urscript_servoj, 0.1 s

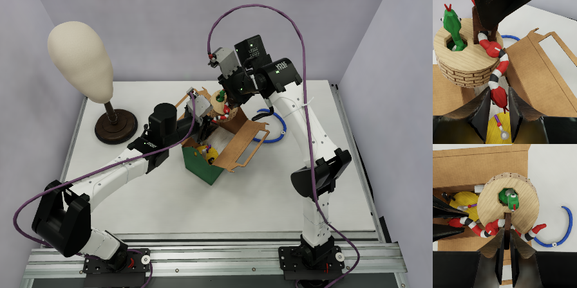R joints 29 117 140 -72 -9 -18, 412 -53 305, 49 46 -74, 75 -66 9, 8. L joints -34 85 60 14 21 7, 361 -2 251, 57 -80 -19, -82 -57 -7, 22. Camera -154 3 952, 53 -1 -85, -1 -100 1
servoj([0.5034, 2.0431, 2.4441, -1.2513, -0.1626, -0.3094]) # right
rq_move(235) # right
servoj([-0.5880, 1.4809, 1.0388, 0.2484, 0.3626, 0.1272]) # left
rq_move(196) # left

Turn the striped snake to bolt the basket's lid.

servoj([0.5019, 2.0517, 2.4300, -1.3142, -0.1841, -0.3495]) # right
rq_move(255) # right
servoj([-0.5739, 1.4762, 1.0355, 0.3035, 0.3593, 0.1761]) # left
rq_move(211) # left
